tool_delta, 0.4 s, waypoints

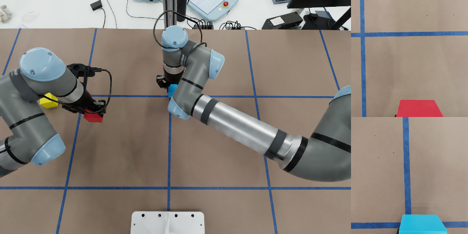R -1 744 409, 0 100 0, 100 0 -1, 51. L -297 667 263, 0 100 1, 100 0 -1, 51. Camera 800, 1 94 35, 100 -1 0

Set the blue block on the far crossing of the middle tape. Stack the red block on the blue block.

R500486528500500500460 L504512501500500500460
